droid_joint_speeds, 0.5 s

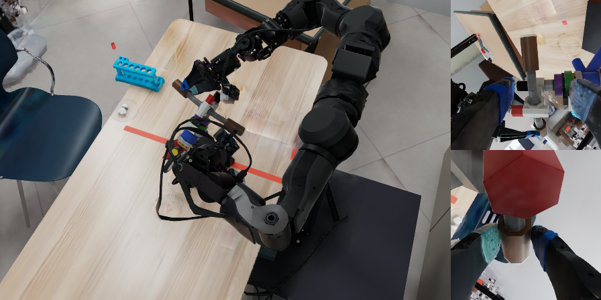R joints 61 40 -76 100 -28 31 -14, 386 10 283, 65 57 -51, 23 49 84, 25. L joints -58 -78 66 101 55 20 -70, 225 143 293, -6 -76 -65, 49 54 -68, 46. Camera -20 739 1240, 21 -52 -83, -93 -38 0

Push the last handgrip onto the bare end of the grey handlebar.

[-0.04, 0.03, -0.02, 0.09, -0.55, -0.09, 0.27, 1.00, 0.00, 0.00, 0.00, 0.00, 0.00, 0.00, 0.00, 0.50]
